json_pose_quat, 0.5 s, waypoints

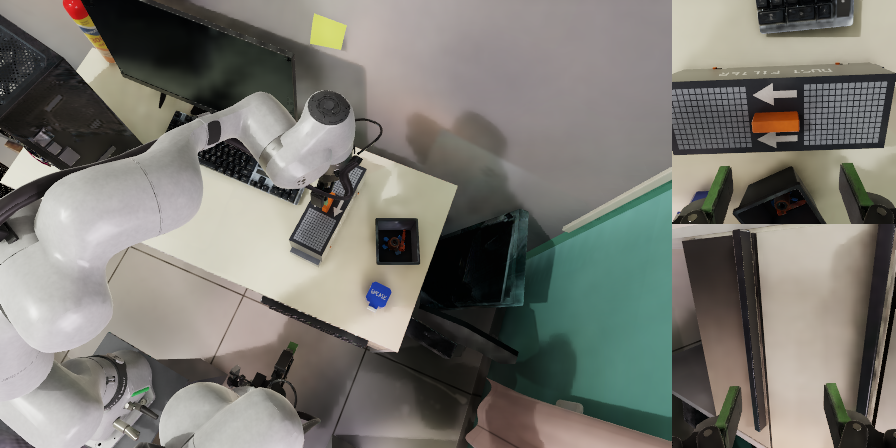R 244 -20 -72, 81 7 -58, 57 5 82, 60. L 626 60 190, 0 -1 -100, 100 2 0, 75. Camera 294 -122 1147, 26 13 -96, 47 -88 1
{"right": {"position": [0.244, -0.020, -0.072], "rotation": [0.311, 0.599, 0.655, 0.339], "gripper": 0.060}, "left": {"position": [0.626, 0.060, 0.190], "rotation": [0.001, 0.701, 0.714, -0.003], "gripper": 0.075}}

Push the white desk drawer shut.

{"right": {"position": [0.245, -0.020, -0.072], "rotation": [0.310, 0.599, 0.655, 0.339]}, "left": {"position": [0.624, 0.061, 0.187], "rotation": [0.001, 0.700, 0.714, -0.004]}}
